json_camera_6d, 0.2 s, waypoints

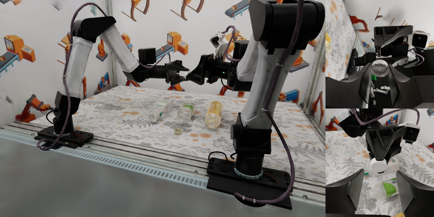R 120 -130 787, -75 -29 60, 66 -32 68, 62. L 94 -133 817, 94 7 -34, -7 -92 -38, 31. Camera 358, 0 -94 -34
{"right": {"position": [0.120, -0.130, 0.787], "rotation": [0.007, -0.902, -0.432, 0.664, -0.319, 0.676], "gripper": 0.062}, "left": {"position": [0.094, -0.133, 0.817], "rotation": [0.342, -0.378, 0.860, -0.069, -0.923, -0.378], "gripper": 0.031}}

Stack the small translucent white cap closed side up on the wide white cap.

{"right": {"position": [0.105, -0.153, 0.794], "rotation": [-0.015, -0.859, -0.511, 0.634, -0.404, 0.660], "gripper": 0.062}, "left": {"position": [0.094, -0.151, 0.812], "rotation": [0.346, -0.429, 0.834, -0.130, -0.903, -0.410], "gripper": 0.026}}
